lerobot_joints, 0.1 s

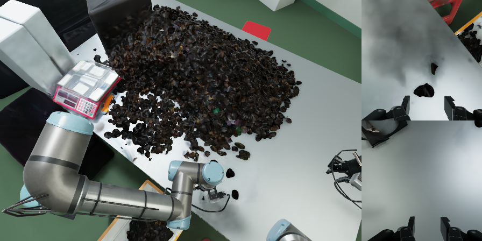R joints 62 -114 123 -99 -90 5, 342 -586 239, 0 0 -100, 55 84 0, 42. L joints 7 -56 89 -123 -90 -111, 208 -94 54, -1 0 -100, -46 89 0, 56. Camera 58 -15 1018, 44 10 -89, 23 -97 0
{"right_j1.pos": 62.0, "right_j2.pos": -113.6, "right_j3.pos": 122.9, "right_j4.pos": -99.3, "right_j5.pos": -90.0, "right_j6.pos": 5.4, "right_grip.pos": 48, "left_j1.pos": 6.5, "left_j2.pos": -56.0, "left_j3.pos": 88.6, "left_j4.pos": -122.6, "left_j5.pos": -90.2, "left_j6.pos": -110.8, "left_grip.pos": 64}

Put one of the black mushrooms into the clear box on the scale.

{"right_j1.pos": 62.0, "right_j2.pos": -113.7, "right_j3.pos": 123.0, "right_j4.pos": -99.3, "right_j5.pos": -90.0, "right_j6.pos": 5.4, "right_grip.pos": 48, "left_j1.pos": 6.3, "left_j2.pos": -53.4, "left_j3.pos": 88.9, "left_j4.pos": -125.5, "left_j5.pos": -90.2, "left_j6.pos": -111.1, "left_grip.pos": 63}
